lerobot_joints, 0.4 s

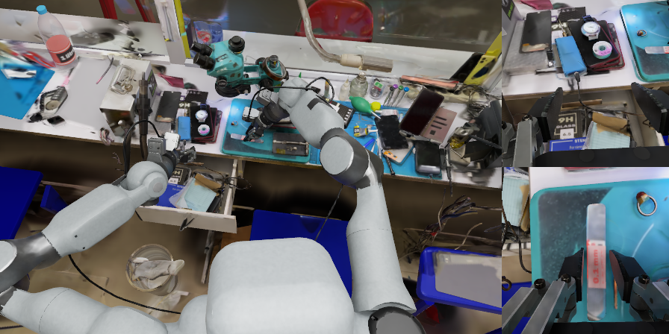R joints -152 -87 67 26 89 -13 -56, 707 8 25, 13 46 -88, 96 -27 0, 29. L joints -14 -27 60 -110 -103 23 -37, 609 216 126, 72 -15 -67, -21 -98 0, 69. Camera -38 30 1127, 49 -2 -87, -5 -100 0
{"right_j1.pos": -152.1, "right_j2.pos": -87.2, "right_j3.pos": 67.3, "right_j4.pos": 26.5, "right_j5.pos": 88.8, "right_j6.pos": -13.2, "right_j7.pos": -56.2, "right_grip.pos": 29, "left_j1.pos": -14.3, "left_j2.pos": -26.8, "left_j3.pos": 59.8, "left_j4.pos": -109.8, "left_j5.pos": -103.1, "left_j6.pos": 23.1, "left_j7.pos": -37.5, "left_grip.pos": 69}

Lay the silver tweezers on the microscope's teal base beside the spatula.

{"right_j1.pos": -144.5, "right_j2.pos": -82.0, "right_j3.pos": 68.8, "right_j4.pos": 40.3, "right_j5.pos": 91.6, "right_j6.pos": -18.7, "right_j7.pos": -47.8, "right_grip.pos": 29, "left_j1.pos": -14.3, "left_j2.pos": -26.8, "left_j3.pos": 59.8, "left_j4.pos": -109.8, "left_j5.pos": -103.1, "left_j6.pos": 23.1, "left_j7.pos": -37.5, "left_grip.pos": 70}
